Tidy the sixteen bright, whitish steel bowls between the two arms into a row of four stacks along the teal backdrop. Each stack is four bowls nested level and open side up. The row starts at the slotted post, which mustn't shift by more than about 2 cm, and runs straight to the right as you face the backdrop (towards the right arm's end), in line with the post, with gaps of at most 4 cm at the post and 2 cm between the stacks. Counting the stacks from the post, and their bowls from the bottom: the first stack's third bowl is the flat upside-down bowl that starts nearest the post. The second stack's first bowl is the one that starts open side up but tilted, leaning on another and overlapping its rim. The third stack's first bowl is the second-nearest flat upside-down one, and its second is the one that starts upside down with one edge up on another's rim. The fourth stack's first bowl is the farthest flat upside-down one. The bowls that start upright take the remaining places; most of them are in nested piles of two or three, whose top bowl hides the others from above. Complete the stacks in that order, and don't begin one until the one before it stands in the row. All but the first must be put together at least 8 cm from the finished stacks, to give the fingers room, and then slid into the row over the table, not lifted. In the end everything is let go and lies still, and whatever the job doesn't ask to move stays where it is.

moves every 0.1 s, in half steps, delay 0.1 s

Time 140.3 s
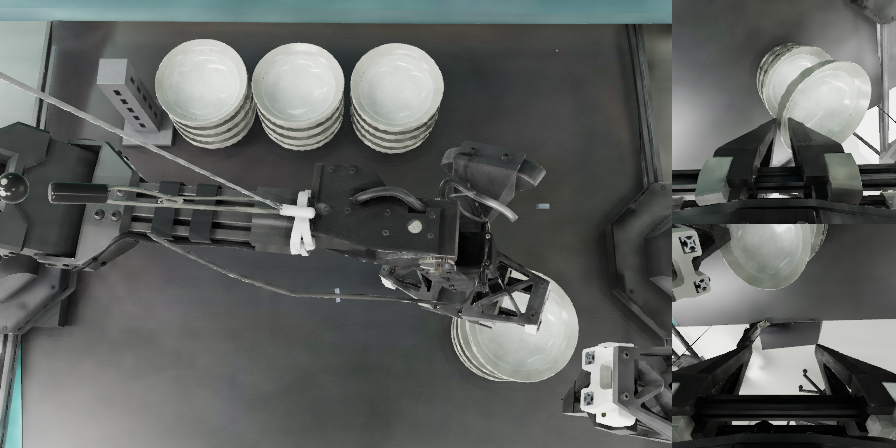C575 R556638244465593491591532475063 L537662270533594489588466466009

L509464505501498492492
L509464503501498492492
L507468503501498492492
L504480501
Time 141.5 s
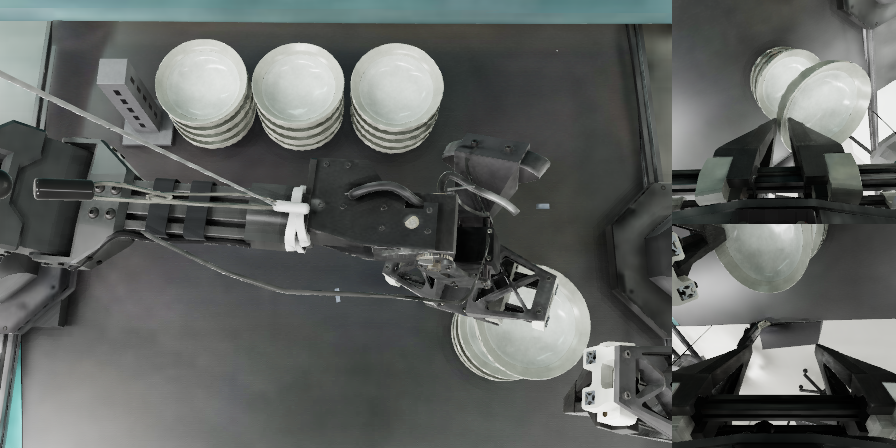C575 R556638244465593490591532475063 L538658270536593490587462467009

hold
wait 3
L500516500
L499530504498500500492
L496566503
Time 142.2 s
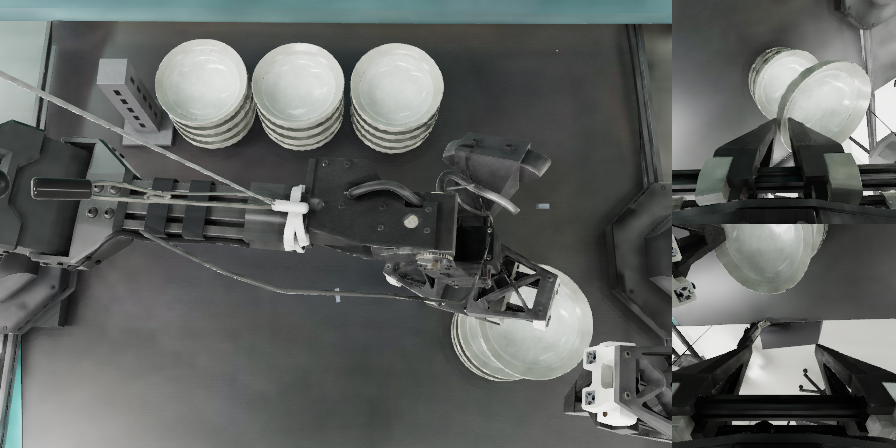C575 R556638244465593490591532475063 L538658270538592490586461467009

L495594505
L495588507
L495570505
L495544505
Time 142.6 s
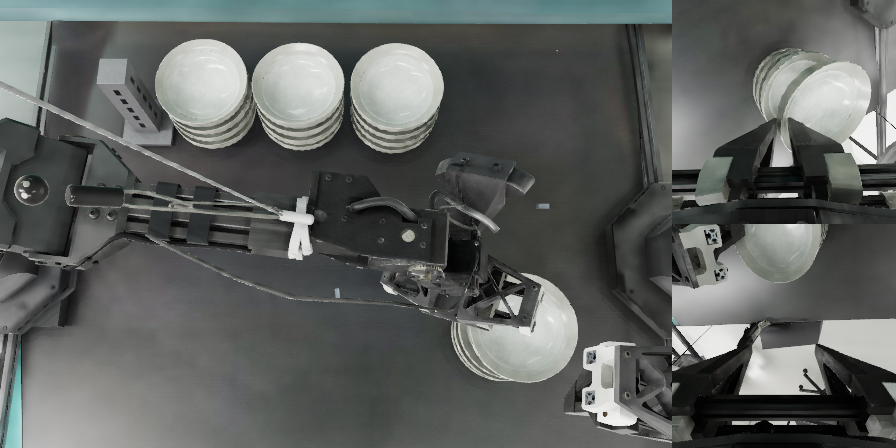C575 R556638244465593490591532475063 L538669269538592489586461467009

L495528507
R496514501508500497500 L493524505
R490524504515498495500 L495520507
R483560509534496488500 L495520505
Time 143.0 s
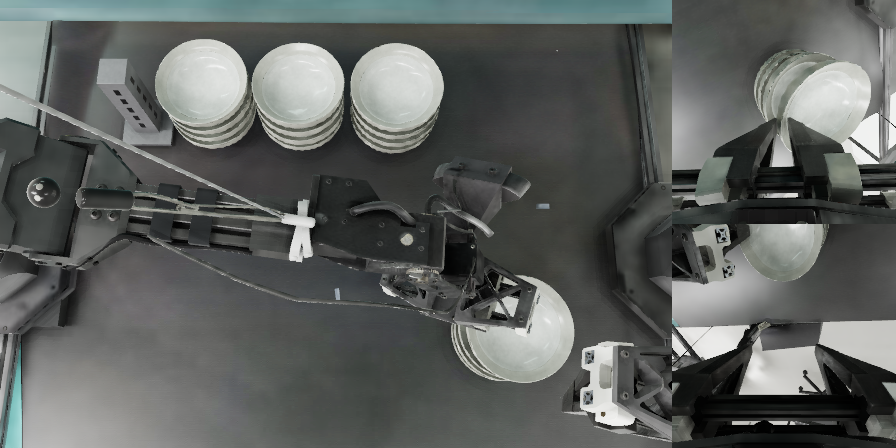C575 R555639245465593493592532476063 L538671269538592489586460468009

R478592512551494481500 L495522505
R476626514562494471500 L495518505498500502519
R478644516567492466500 L497514507498500502519
R483654517567492464500 L493498507498500502514
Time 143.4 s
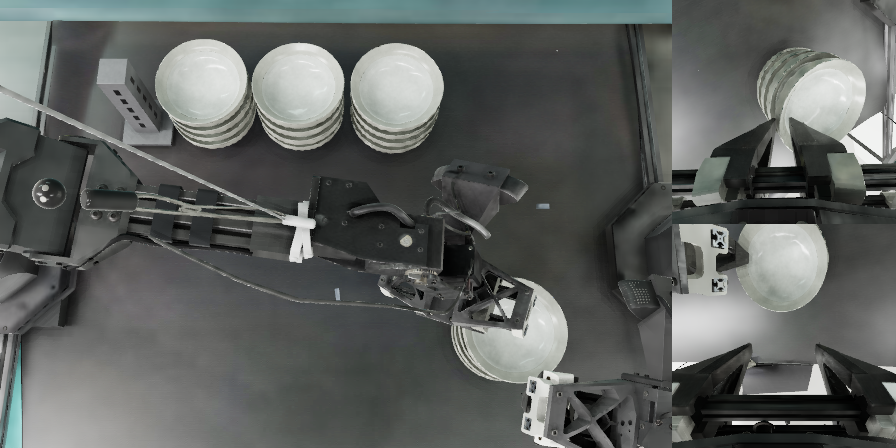C575 R551657246478595521596525488063 L538673269537592488586461467018

R484654515563492465500 L490480512
R490640512551494469500 L466448512500500502500
R494624511544496472500 L446422515502498502500
R497586509529498483500 L409406516503500504500
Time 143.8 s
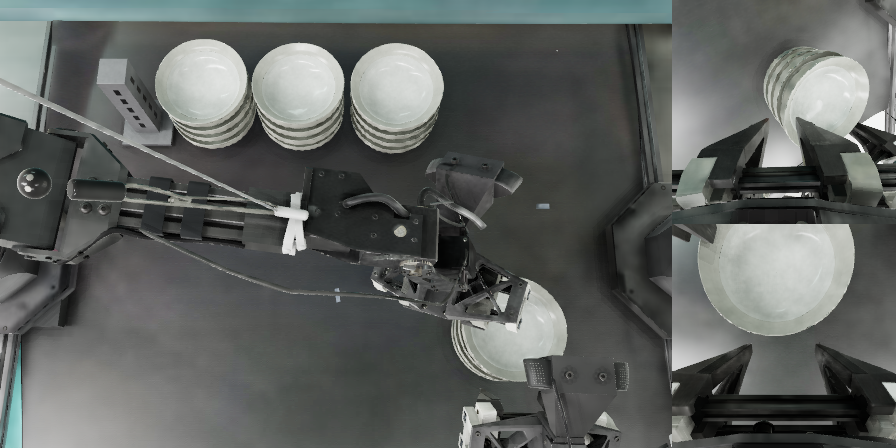C575 R548683248496585553600506498063 L534669271536593488587463467026

R501556506520498488500 L382412521503500508500
R503524504509498494500 L364420524503500508500
R503506504 L358432525505500507500
R502496502 L358438527507500505500
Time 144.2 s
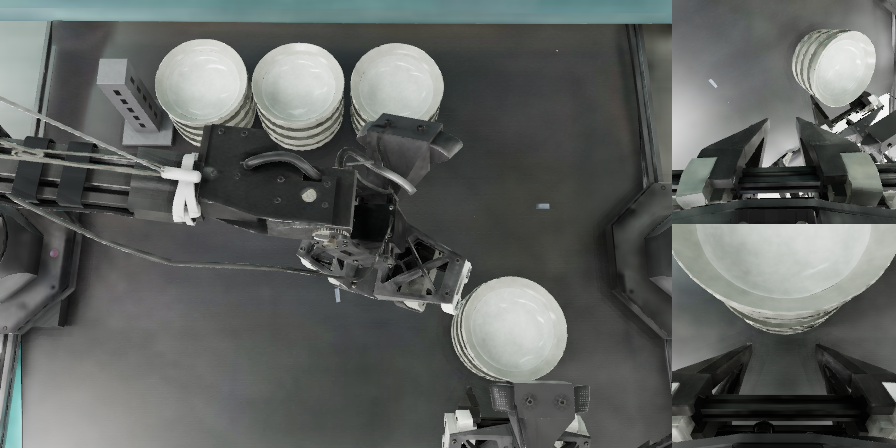C575 R548694249501579562600499499063 L514653274533594490588466466026

R503494504 L356442525505500503500
R503494504 L372450520504500499538
R502494502 L385460518504500497538
R502494502 L420478516504498499524
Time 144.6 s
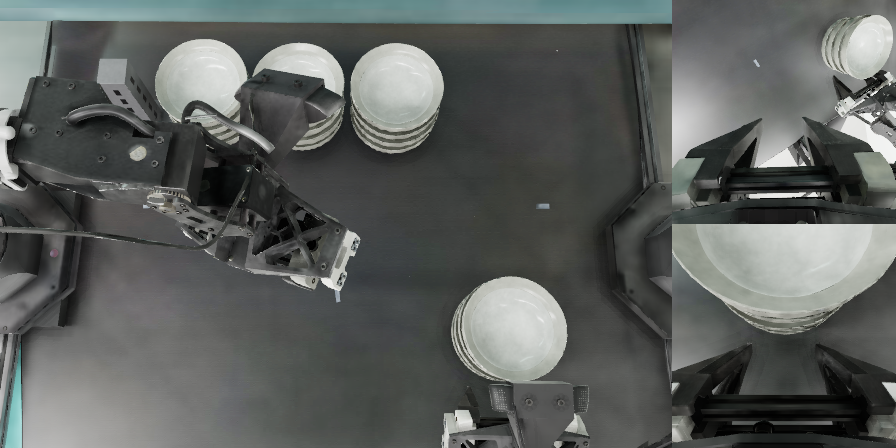C575 R548694249501579562600499500063 L493642277534594492587466465039

R502494502 L447492509502500502506
R503494504 L474508504
R502494502 L490514502
L498518502
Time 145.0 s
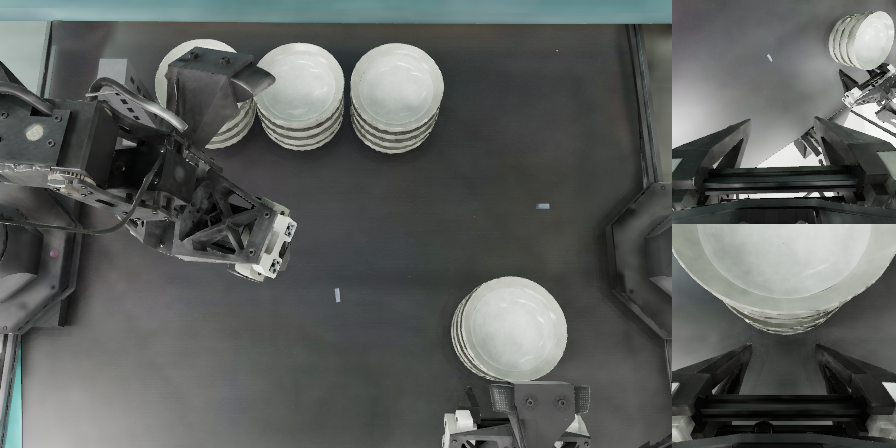C575 R548694249501578562600499500063 L481636279537593493586463465063

L502518502
L502518502
L502516502
L502510502
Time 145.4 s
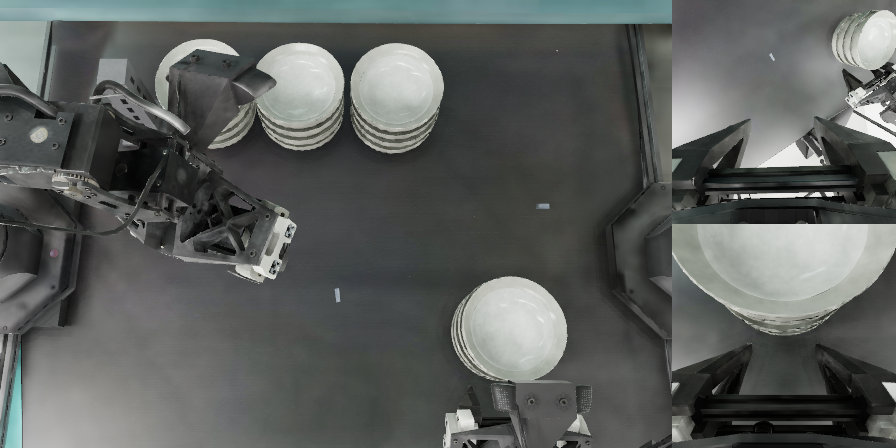C575 R548693249501578562600499500063 L481637279535593493587465465063

L502506502
hold
hold
hold
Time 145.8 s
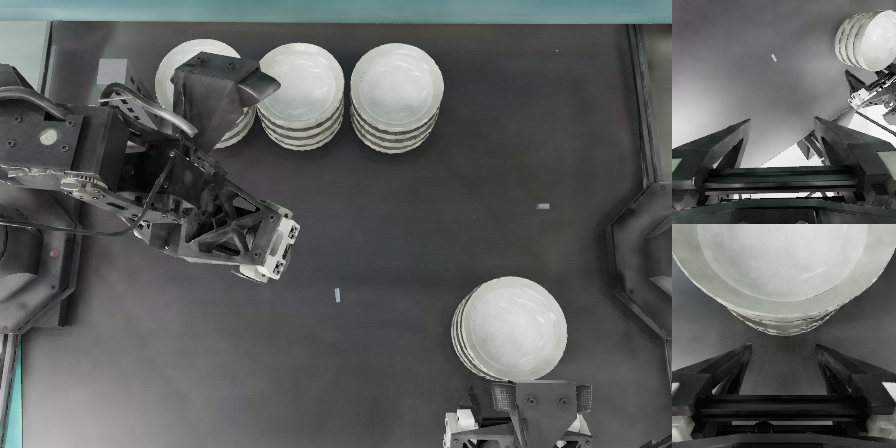C575 R548693249501578562600499500063 L481638279534594493587466465063

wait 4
R500502502
R499500506
R500500514
R500500522
R498500533
R495500543
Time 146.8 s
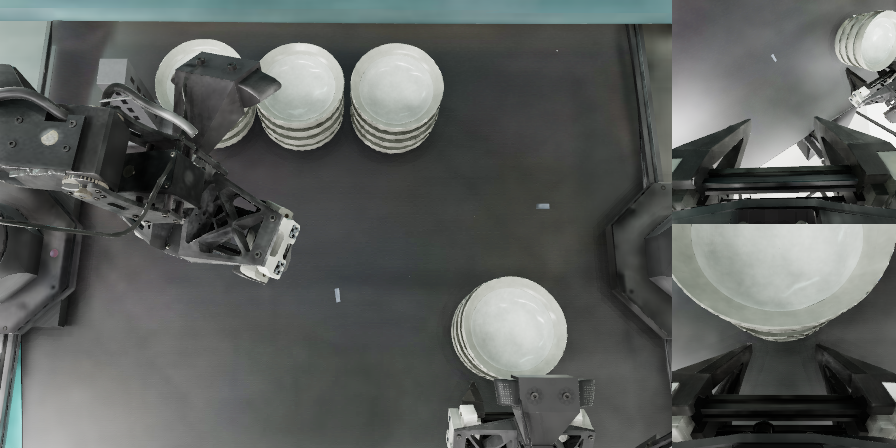C575 R549693251500578562600499500063 L481638279534594493587466465063

R494500548
R494502550
R496502549
R496500549
